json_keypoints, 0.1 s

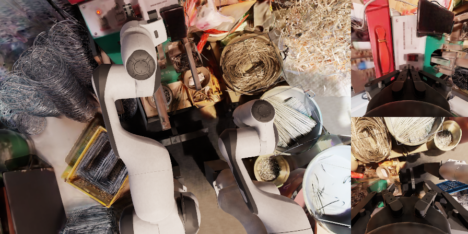R 332 -170 808, 1 0 -100, -100 2 -1, 85. L 718 181 1071, 78 9 -62, -61 -12 -78, 1. Camera 285 96 1752, 10 -1 -99, -15 -99 0
{"right": {"points": [330.5, -170.1, 928.0, 384.1, -170.7, 808.5, 279.1, -169.0, 807.5]}, "left": {"points": [625.2, 170.0, 1146.3, 711.8, 179.8, 1063.1, 724.9, 182.3, 1079.8]}}

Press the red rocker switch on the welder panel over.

{"left": {"points": [632.5, 170.4, 1144.4, 719.8, 181.5, 1062.2, 732.0, 184.0, 1077.9]}}
